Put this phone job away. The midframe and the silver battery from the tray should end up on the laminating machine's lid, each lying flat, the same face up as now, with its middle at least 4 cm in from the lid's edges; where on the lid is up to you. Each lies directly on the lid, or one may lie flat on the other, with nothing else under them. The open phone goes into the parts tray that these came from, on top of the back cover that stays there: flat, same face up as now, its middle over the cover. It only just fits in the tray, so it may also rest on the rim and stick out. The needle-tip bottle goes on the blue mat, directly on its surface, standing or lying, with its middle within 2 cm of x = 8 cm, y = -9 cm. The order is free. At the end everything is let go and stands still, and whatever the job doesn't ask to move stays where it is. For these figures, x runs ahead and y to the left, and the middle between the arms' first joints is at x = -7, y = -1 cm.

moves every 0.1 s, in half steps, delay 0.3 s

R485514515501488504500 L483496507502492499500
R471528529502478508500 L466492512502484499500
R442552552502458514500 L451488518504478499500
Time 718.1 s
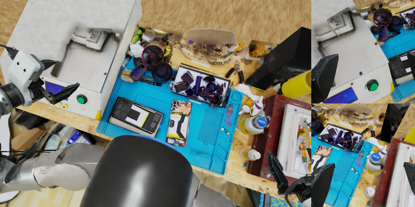C579 R574614245495559580600502505082e562611181 L447618290554560558573500432082e415612230

R420568564501446516500 L448484521506476498500
R400578572495440520500e524516535 L446482522506476498500
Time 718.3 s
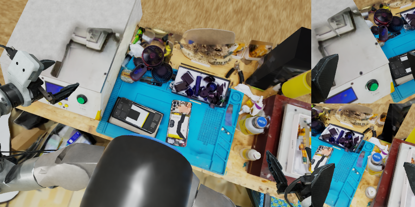C579 R573616247489558581599504510082e562612182 L445618291553560560576499435082e415611229

R391578570491442519500e531506545 L444482522506476500500e501484487
R379574563488446516500 L444482522506476500500e501484489
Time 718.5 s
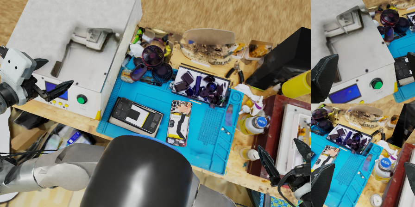C579 R567621252475557578597509524082e564614184 L440618293549559564580499440082e415611229

R374568554487450512500 L448480521508478500500
R367568544483454507500 L452478520510478497500
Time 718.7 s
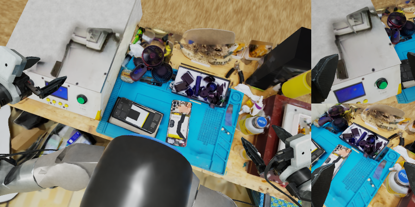C579 R559628259460557572591514540082e566616188 L436617294544559568584498446082e415610228

R364566534483458505500 L448480521508476500500
R361564525485462500500 L448480521506476500500
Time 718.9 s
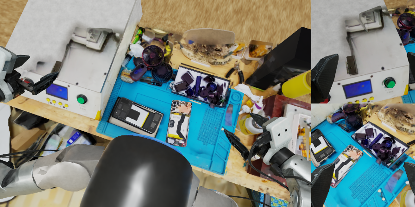C579 R549633265448557564583518552082e570615194 L431616296540558571588498453082e415609227

R359568515484464496500 L450482520506478500500
R357572503487466489500 L468486513504486501500
